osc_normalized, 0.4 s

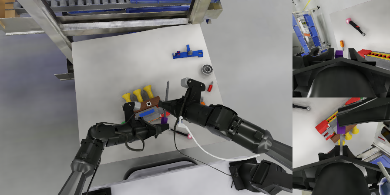R 294 -20 132, 46 40 -79, 21 81 54, 6. L 226 16 118, 4 -86 -51, 21 51 -84, 29. Camera 161 84 750, 27 -6 -96, -19 -98 1

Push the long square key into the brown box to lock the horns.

[0.000, 0.000, 0.000, 0.000, 0.000, 0.000, 1.00, -0.017, -0.056, -0.001, -0.029, -0.016, -0.025, 0.34]
